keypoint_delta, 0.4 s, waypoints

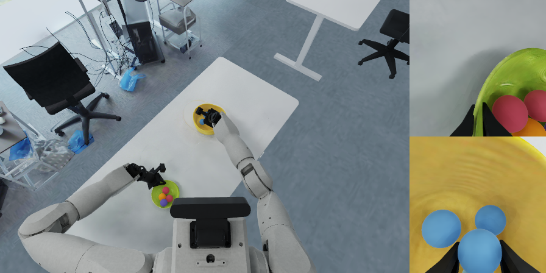R 16 1263 812, -27 78 56, 46 -40 79, 38. L -233 1276 391, 62 78 -4, 34 -31 -89, 7. Camera 1322, 0 88 47, 100 0 0

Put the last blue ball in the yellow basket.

R501495499494506487508494511 L500499500505495484494506514
